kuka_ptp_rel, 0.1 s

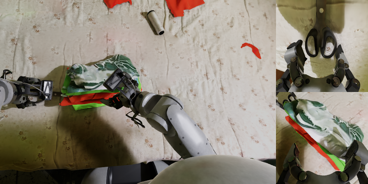R joints -81 -95 51 -95 -94 -11 46, 382 149 129, 52 61 -59, 76 -65 1, 121. L joints 64 -29 -47 -71 113 -43 17, 393 441 29, 28 -26 -92, -95 5 -30, 80. Camera 148 198 854, 28 -19 -94, -6 -98 18

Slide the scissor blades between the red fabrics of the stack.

R: PTP_REL {A1 -0.07, A2 0.08, A3 0.02, A4 -0.12, A5 0.03, A6 -0.03, A7 0.01}
R: GRIP(119.8)
L: PTP_REL {A1 -0.05, A2 -0.09, A3 0.08, A4 -0.07, A5 0.00, A6 -0.01, A7 0.23}
L: GRIP(40.2)
